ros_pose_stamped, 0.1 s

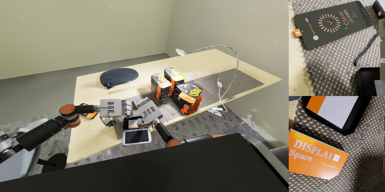R 466 -72 48, 14 -15 -98, -96 23 -17, 77, tips -101 -52 144, -123 -146 145, -96 -163 142, -68 -179 139. L 490 94 54, 32 11 -94, 48 -87 6, 68, tips -101 56 141, -114 139 143, -87 155 141, -57 167 137. Base. Head -11 49. Camera 125 -14 648, 67 -12 -74, -18 -98 0
right_pose: {position: {x: 0.4665, y: -0.0721, z: 0.0482}, orientation: {x: -0.611, y: 0.785, z: -0.102, w: 0.007}}
right_gripper: {position: 0.0775}
right_thumb: {thumb_x: -0.1007, thumb_y: -0.0515, thumb_z: 0.1438}
right_index: {index_x: -0.1233, index_y: -0.1461, index_z: 0.1448}
right_middle: {middle_x: -0.0962, middle_y: -0.1633, middle_z: 0.1420}
right_ring: {ring_x: -0.0680, ring_y: -0.1786, ring_z: 0.1390}
left_pose: {position: {x: 0.4900, y: 0.0942, z: 0.0543}, orientation: {x: -0.952, y: -0.251, z: -0.173, w: 0.013}}
left_gripper: {position: 0.0684}
left_thumb: {thumb_x: -0.1011, thumb_y: 0.0564, thumb_z: 0.1406}
left_index: {index_x: -0.1142, index_y: 0.1393, index_z: 0.1430}
left_middle: {middle_x: -0.0869, middle_y: 0.1555, middle_z: 0.1415}
left_ring: {ring_x: -0.0570, ring_y: 0.1669, ring_z: 0.1371}
base: {forward: 0.0000, left: 0.0000, turn_left: 0.000}
head: {pan: -0.200, tilt: 0.848}

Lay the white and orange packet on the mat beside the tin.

right_pose: {position: {x: 0.4482, y: -0.0687, z: 0.0448}, orientation: {x: -0.601, y: 0.794, z: -0.094, w: 0.010}}
right_gripper: {position: 0.0735}
right_thumb: {thumb_x: -0.1006, thumb_y: -0.0528, thumb_z: 0.1432}
right_index: {index_x: -0.1200, index_y: -0.1415, index_z: 0.1445}
right_middle: {middle_x: -0.0929, middle_y: -0.1582, middle_z: 0.1416}
right_ring: {ring_x: -0.0649, ring_y: -0.1735, ring_z: 0.1385}
left_pose: {position: {x: 0.4981, y: 0.0840, z: 0.0494}, orientation: {x: -0.952, y: -0.247, z: -0.178, w: 0.012}}
left_gripper: {position: 0.0706}
left_thumb: {thumb_x: -0.1010, thumb_y: 0.0564, thumb_z: 0.1406}
left_index: {index_x: -0.1145, index_y: 0.1398, index_z: 0.1431}
left_middle: {middle_x: -0.0867, middle_y: 0.1552, middle_z: 0.1415}
left_ring: {ring_x: -0.0571, ring_y: 0.1670, ring_z: 0.1371}
base: {forward: 0.0000, left: 0.0000, turn_left: -0.002}
